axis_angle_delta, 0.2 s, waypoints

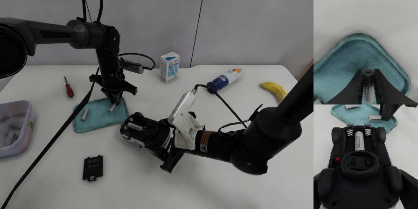R 244 -25 68, 46 74 -49, 87 -48 8, 80. L 407 116 33, -7 3 -100, -40 -92 0, 13. Camera 3 -15 465, 66 -2 -75, -2 -100 1

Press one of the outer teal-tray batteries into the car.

right position: 0.0 0.0 0.0; rotation: -0.18 -0.83 0.53 0.1; gripper: 3.8
left position: -1.8 -0.9 3.4; rotation: -0.25 -0.05 -0.97 16.4; gripper: 0.0
